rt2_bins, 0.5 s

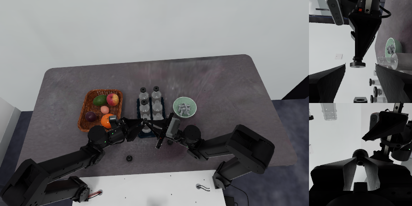R 231 -9 215, 46 88 13, -88 47 0, 13. L 232 22 213, 37 -93 0, -6 -2 -100, 56. Camera -93 -15 920, 51 -3 -86, -9 -100 -1

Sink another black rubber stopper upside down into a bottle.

0 128 128 128 128 128 128 255 131 120 128 128 128 128 92
